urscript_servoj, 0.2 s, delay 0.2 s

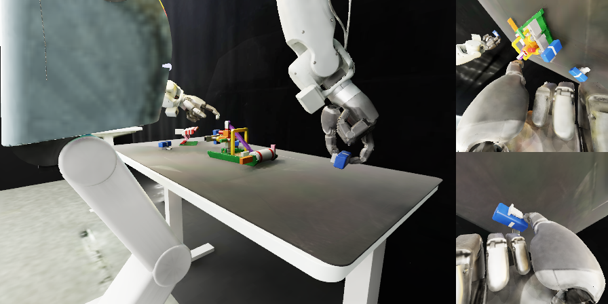R joints 128 -23 -102 95 15 -20 -21, 408 -447 81, -3 16 -99, -19 97 16, 19, tips -35 -82 200, -32 -107 199, -18 -75 101, 2 -78 93, 20 -85 82. L joints 90 -65 -29 101 -56 -16 -1, 463 164 145, 5 -75 -66, 96 22 -18, 74, tips -57 59 199, -58 146 199, -21 77 100, 0 79 94, 18 86 83. Camera -139 -683 200, 63 75 -19, 77 -64 0
servoj([2.2302, -0.4082, -1.7763, 1.6636, 0.2660, -0.3538, -0.3597]) # right
rq_move(203) # right
set_thumb([-0.035, -0.082, 0.200]) # right
set_index([-0.032, -0.107, 0.199]) # right
set_middle([-0.018, -0.075, 0.101]) # right
set_ring([0.002, -0.078, 0.093]) # right
set_little([0.020, -0.085, 0.082]) # right
servoj([1.5625, -1.1362, -0.5047, 1.7547, -0.9692, -0.2759, -0.0123]) # left
rq_move(56) # left
set_thumb([-0.057, 0.059, 0.199]) # left
set_index([-0.058, 0.146, 0.199]) # left
set_middle([-0.021, 0.077, 0.100]) # left
set_ring([0.000, 0.079, 0.094]) # left
set_little([0.018, 0.086, 0.083]) # left

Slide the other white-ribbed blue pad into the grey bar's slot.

servoj([2.2612, -0.3837, -1.7719, 1.6793, 0.3578, -0.2762, -0.3525]) # right
rq_move(255) # right
set_ring([0.002, -0.078, 0.094]) # right
servoj([1.5635, -1.1558, -0.4852, 1.7468, -0.8714, -0.2066, 0.0099]) # left
rq_move(49) # left
